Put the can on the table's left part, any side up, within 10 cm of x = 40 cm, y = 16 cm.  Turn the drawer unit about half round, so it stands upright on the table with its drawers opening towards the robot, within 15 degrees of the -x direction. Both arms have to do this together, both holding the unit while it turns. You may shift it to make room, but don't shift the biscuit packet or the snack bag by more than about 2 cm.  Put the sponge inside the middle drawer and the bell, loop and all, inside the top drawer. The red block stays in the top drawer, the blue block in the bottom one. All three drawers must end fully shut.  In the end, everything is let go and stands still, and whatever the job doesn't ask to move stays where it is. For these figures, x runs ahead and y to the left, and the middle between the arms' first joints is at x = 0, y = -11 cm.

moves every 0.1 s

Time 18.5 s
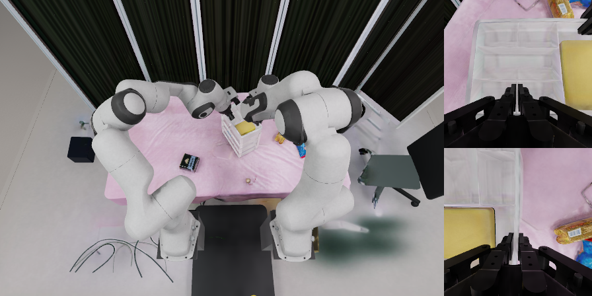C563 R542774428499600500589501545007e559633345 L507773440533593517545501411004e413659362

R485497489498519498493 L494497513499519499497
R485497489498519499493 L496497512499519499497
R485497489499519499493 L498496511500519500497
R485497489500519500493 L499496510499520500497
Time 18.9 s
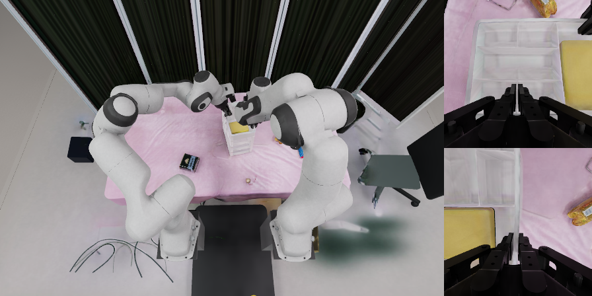C563 R535774423500600498598501518007e555632342 L505773445536593507518500402004e407669364

R484497490501519499493 L500496510500520499497
R483497491501519500493 L500497510499519499497
R483497492501519500493 L501497509499519499497
R483498493501519500493 L503496508499519500497
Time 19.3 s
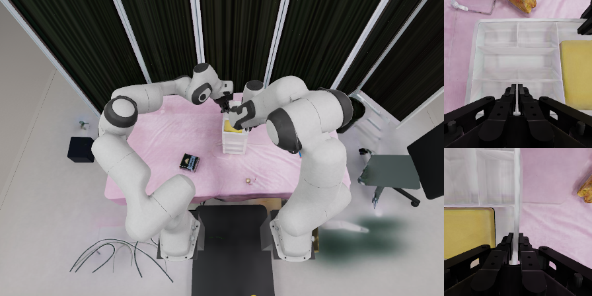C563 R527774419499600499599500490007e552632340 L505773448537593496489500401004e406677367

R484497494501519499493 L505496508500519500497
R482497495500519500493 L505496507500519500497
R482497496500519500493 L505497506499520499497
R482497497500519500493 L506497506499520499497
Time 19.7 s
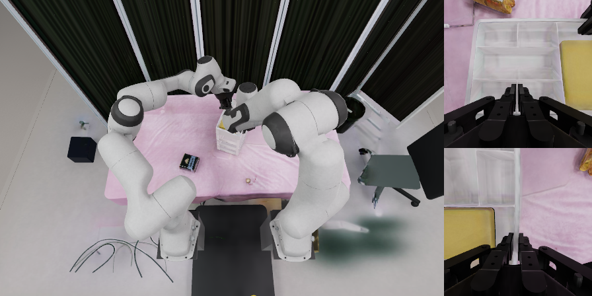C563 R520774416499600499593500462007e549632338 L507773450534593486462500408004e411682371

R482498498501519499493 L507497505499519499497
R482498499501519500493 L507497504499519500497
R482498500501519500493e496501500 L507496504499519500497
R482498502500519500493e496502501 L508497503499519500497
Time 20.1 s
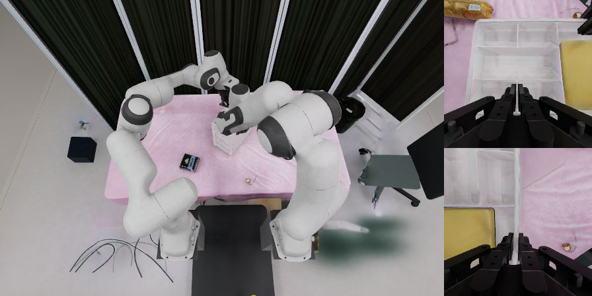C563 R512774415499600499578500437007e546632337 L509773452528593476437499422004e418686375

R483498503500519500493 L508496502500519499497
R482498503500519500493 L508496501500519499497
R482498504501519500493 L508496500499519499497
R483498506500519499493 L509496499499519500497
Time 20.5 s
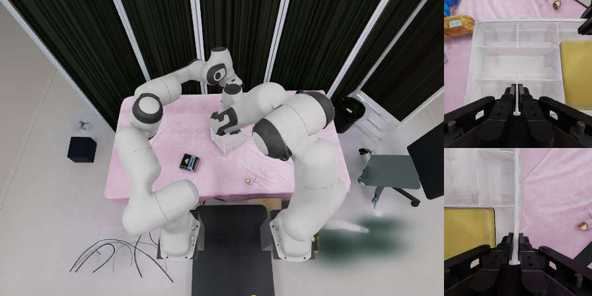C563 R505774415499600499557500418007e542634338 L512773452521593469418499443004e427688378

R484498507500519499493 L510497499499519500497
R484498508500519500493 L509496498500519500497
R484498508501518500493 L508496497499519500497
R491498506500510500493 L505496498499511499497
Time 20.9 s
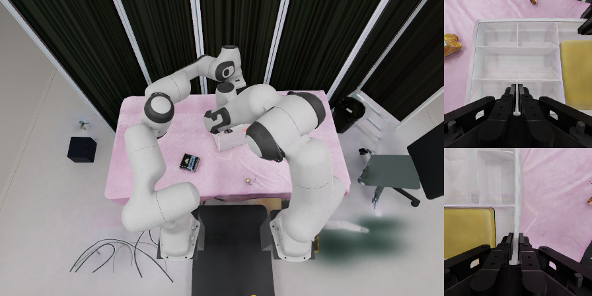C563 R499774417499600499534500406007e538636338 L516773451511593465406498467004e436690380

R493498506500509499493 L504496498499509499497
R492497507501511500493 L505496497500511498497
R491498506500511500493 L505496496500512500497
R495498505500506500493 L504496498500507500497
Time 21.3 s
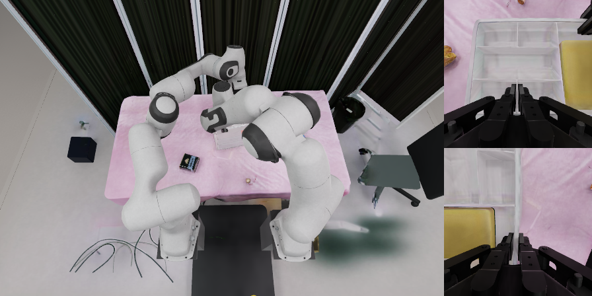C563 R496774419499600499521500402007e536638338 L517773450506593463402499481004e440690381

R497499505500505500493 L503497499500505499497
R494501505501506500493 L502499498499506499497
R494502505501507500493 L503500497499507500497
R497502504501504500493 L503500498499504500497
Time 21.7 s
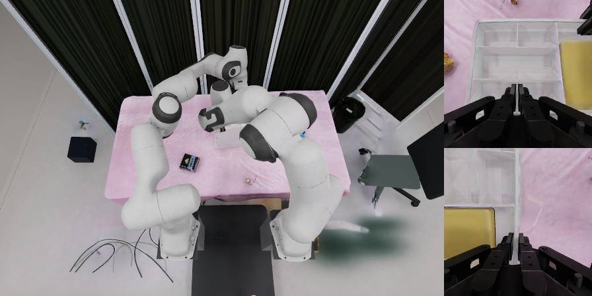C563 R494775420499600500512500401007e534639339 L518773449503593463401499489003e442691381

R500503503 L503502499
R500503501 L502502499
R501502501 L502501498
R502502501500500500514 L503501498500500499523
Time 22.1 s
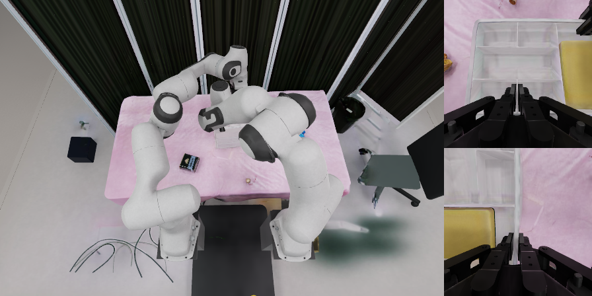C563 R494775420499600500512500401008e534639339 L517774449503593462401498489004e443691381

R502502501500500500510 L504501498500500499523
R502501501500500500509 L504501498500500499521
L501499500500500499512
L500498501
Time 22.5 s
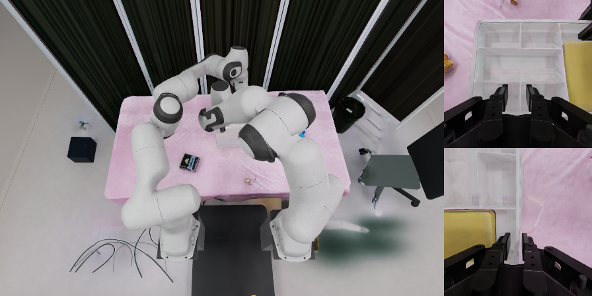C563 R494775421499600500512500401017e534639340 L518775449503593462401499489026e443691381

L500498501
L501498500
L501498500
L501498500
L501498500
L501498500
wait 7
R500493500 L500495502
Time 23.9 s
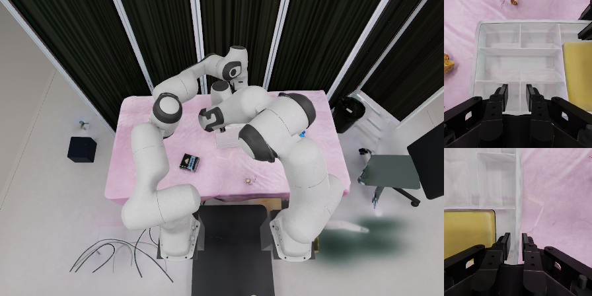C563 R494775421499600500512500401017e534639339 L518774449504593462401500489026e443691381

R500486500 L500489505
R505478499500499503500 L499480508
R510477498501499505500 L498475509
R522486495501497512509 L496477504
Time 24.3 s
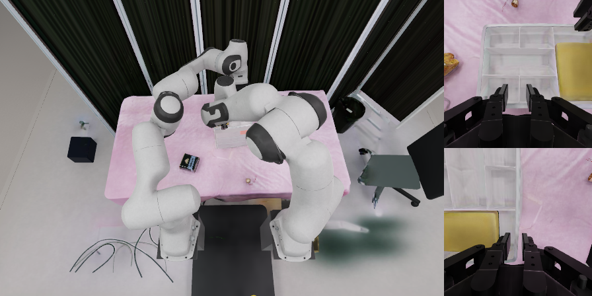C563 R497767420493600500514501401019e540634336 L518766452504593463401500489026e443688381

R526494493502495517509 L493482499500499501500
R532500492502494520505 L488490490501498501518
R530499493503494519500 L484494484501497501518
R526498493503495520500 L484498477502496500516
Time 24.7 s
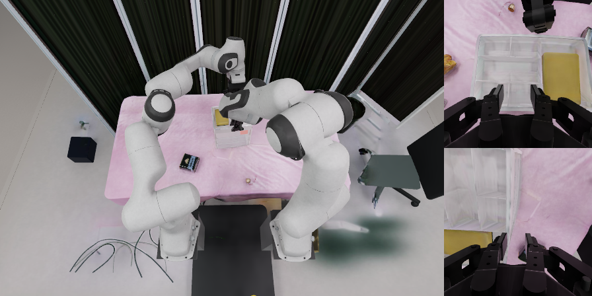C563 R510765417467594500520508402026e552629336 L513761448504593464401498486041e436683379

R527499493503495519500 L486499475502495500507
R526500493504494518500 L492501469503495501500
R523500495505495516500 L495501465504494502500
R513500497504497509500 L499501477503496501500
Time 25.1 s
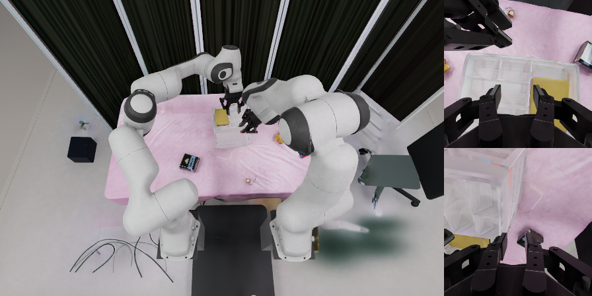C563 R521766415446584502524518405026e560628336 L510762435505594467402498479045e422678375

R509502497504498507500 L501502477503496501500
R508501499505497507500 L502503475503494502500
R514503497506497509500 L505504466504494502500
R516504498506497508500 L505503466505494501500
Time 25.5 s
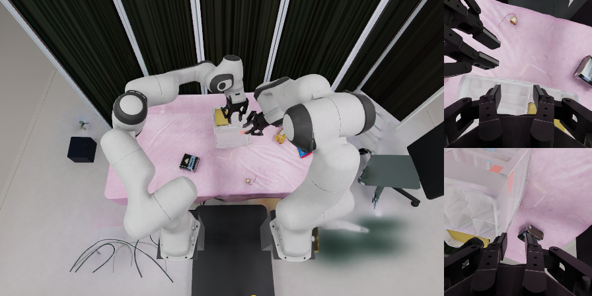C563 R526766414437577505526527407026e563628337 L512763424505596471404496471045e416674371

R510505499507497507500 L504504470505494501500
R508506499507497506500 L506505466504494502500
R507504500505499504500 L505503476503495502500
R508504500506499504500 L505505479504495501500
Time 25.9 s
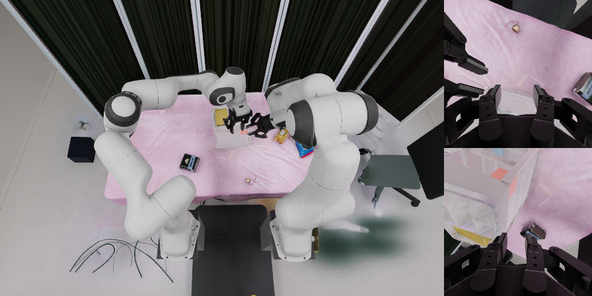C563 R529768414431571510526537411026e565629339 L514765412505597476407496463045e412670367

R507506500508497504500 L505508477504494501500
R508508499509497505500 L507512467504494501500
R510510500511498505500 L508515470504494502500
R507509501513498504500 L507517476505493502500
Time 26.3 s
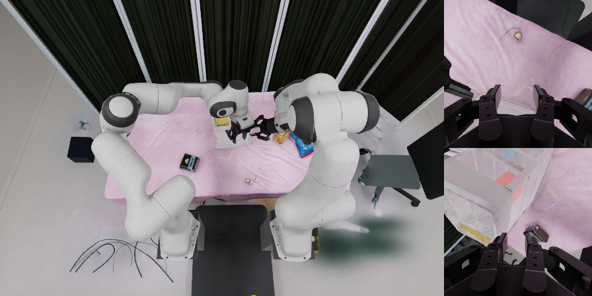C563 R532770413425564517527552419026e567630342 L517770399505598481411495455045e411667366

R505509499511499503500 L507517480504494501500
R504510501511499502500 L508520481504495501500
R504511502514499502500 L507524483504494501500
R503511501512499502500 L508524485503495501500
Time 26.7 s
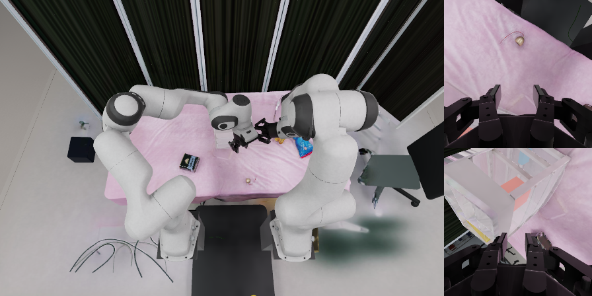C563 R534774414423558526526567430026e569633346 L520779390504599485415496447045e413667367

R504511500512499503500 L509524484503496501500
R504510502514499502500 L507525487504495502500
R504510502513500502500 L507524487504495501500
R504512499512499502500 L508525485504496501500
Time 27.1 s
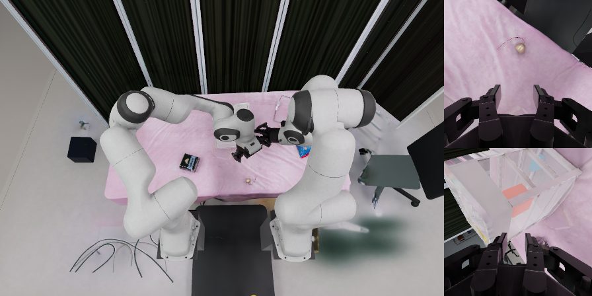C563 R535778414421549535525579444026e571637352 L523789384503599489419496442045e419669370

R503510502514499503500 L508525487504495501500
R504510502512499503500 L508524486503495501500
R504512501512499502500 L510525484503495500500
R503510502514499502500 L509526487504495501500
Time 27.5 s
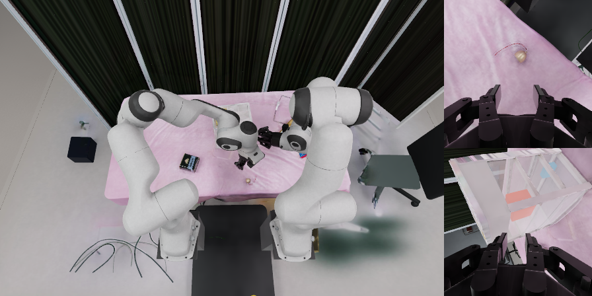C563 R537781414418539542523589461026e574643358 L525798377502600493424497436045e425672374

R502509501512500502500e514517515 L508525487503496501500
R504511499510499502500e516519516 L509523487503496501500
R503508502510499502500 L508519492503496500500
R501506502509499502500 L506518492503497500500
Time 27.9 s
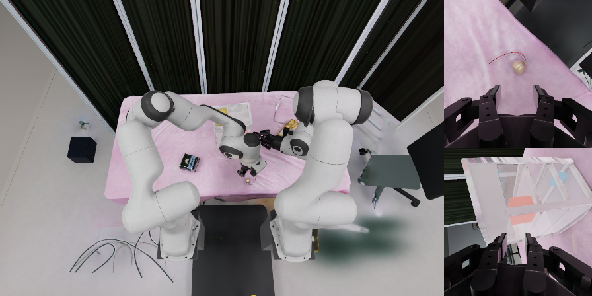C563 R538785414417529547520595476026e578649363 L527807371500600496427498431045e432676377

R500507499507499502500 L506515493502497500500
R501505500505499501500 L505511497502498500500
R502504501504499501500 L504508497502499500500
R501504500503499501500 L504508497
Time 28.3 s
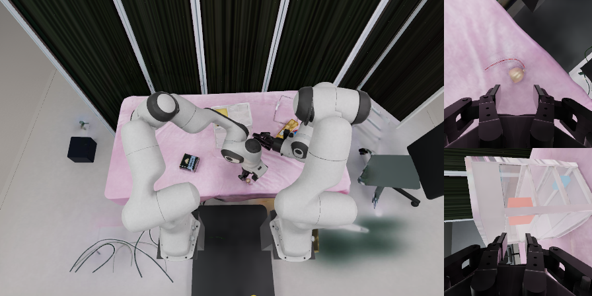C563 R539786414416525549519597484026e580653366 L529811368500600498429498429045e435679378

R500503500503500502500 L504507498501499500500
R501503499503500501500 L504507498501498500500
R501503500503499501500 L504507499
R500503500503499501500 L504507498502499500500
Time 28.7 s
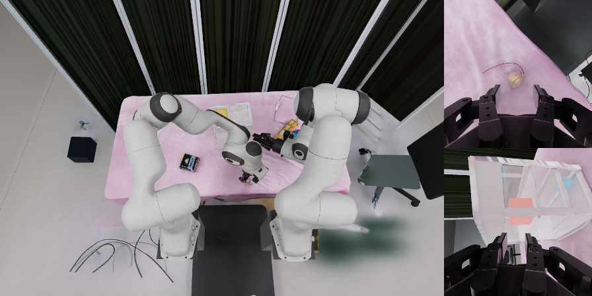C563 R539787414416521550518598489026e581655368 L529814367500600498431499428045e436681379

R500503500 L503505499
R500502499 L502502501
L502500502
L502500503
L502500503
L502500502
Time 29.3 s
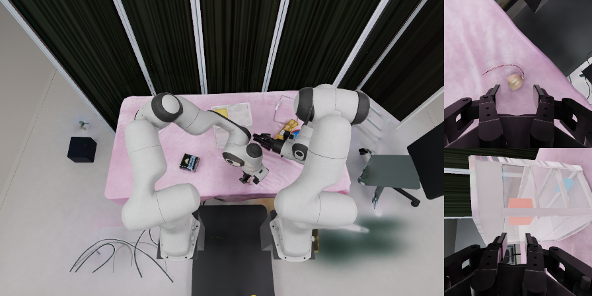C563 R539788414416520550518598490026e581656368 L530815366500600499431499428045e437682379

L501500502
L501501502
L501501502
L501500502
L502500502
L502500502
L502500502
L502500502
L502507502500501500500
L501515502500502500500
